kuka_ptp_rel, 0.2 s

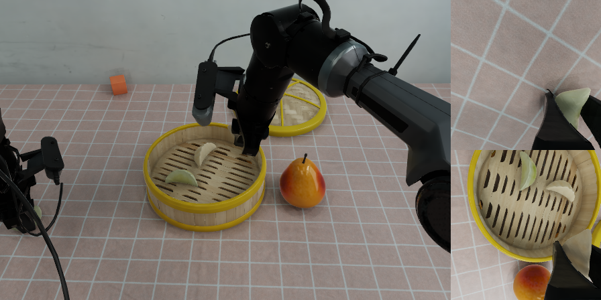R joints 30 132 -128 0 70 -54, 472 -17 136, 31 18 -93, 95 -12 29, 22. L joints 7 122 -85 -1 59 72, 400 349 14, -2 0 -100, -90 -43 2, 31. Camera 5 12 532, 74 0 -68, -1 -100 -1

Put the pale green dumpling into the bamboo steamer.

R: PTP_REL {A1 0.29, A2 6.21, A3 -4.41, A4 0.01, A5 0.18, A6 3.15}
R: GRIP(16.3)
L: PTP_REL {A1 -0.13, A2 -1.62, A3 -0.55, A4 0.19, A5 1.70, A6 -0.29}
L: GRIP(25.1)
